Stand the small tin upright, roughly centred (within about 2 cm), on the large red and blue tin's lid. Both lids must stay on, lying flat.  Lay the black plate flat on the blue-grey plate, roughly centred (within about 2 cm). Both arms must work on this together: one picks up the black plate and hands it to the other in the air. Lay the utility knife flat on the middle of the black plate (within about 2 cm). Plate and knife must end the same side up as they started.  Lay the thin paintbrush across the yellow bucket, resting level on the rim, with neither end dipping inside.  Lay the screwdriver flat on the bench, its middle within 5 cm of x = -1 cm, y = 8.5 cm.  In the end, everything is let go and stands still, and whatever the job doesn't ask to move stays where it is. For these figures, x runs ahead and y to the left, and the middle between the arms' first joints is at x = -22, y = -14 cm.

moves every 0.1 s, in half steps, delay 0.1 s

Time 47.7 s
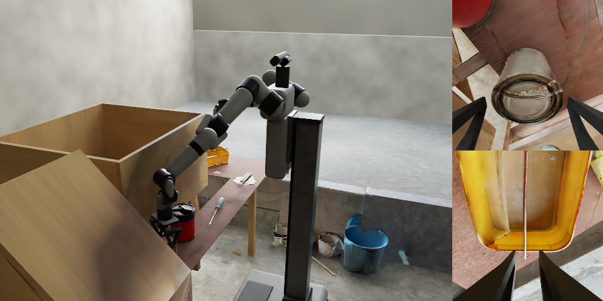C520 R488695831499600500451500587025e565620797 L447713581499600500561501421089e493611620

L515530501
L512512493
L504502494
hold
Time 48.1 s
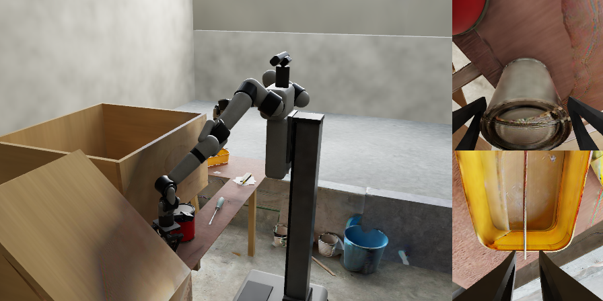C520 R488695831499600500451500587025e565620797 L448718581500600500561500421089e494615619

L505502502
L505502502
L505502502
L503502503
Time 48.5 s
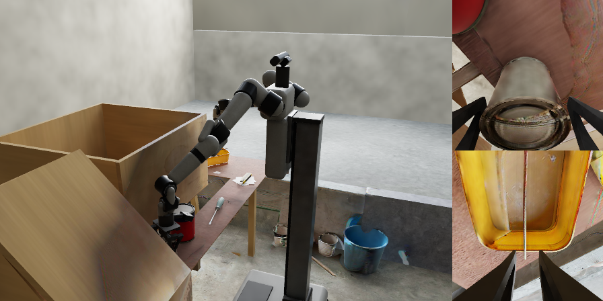C520 R488695831499600500451500587025e565620797 L448718581500600500561499421089e494615619

L501502504
L501502504
L501502504
L501502504
L501502504
hold
L500502504503500501475
L500502504503500501475
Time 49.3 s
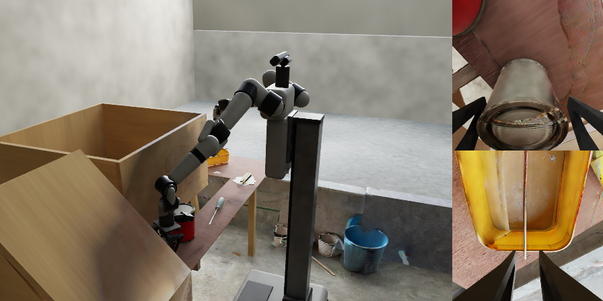C520 R488695831499600500451500587025e565620797 L448718581501600499561499421084e494615619

L501500502500500500486
L500500500500500500492
L501502502500500500491
L501500502501500502491
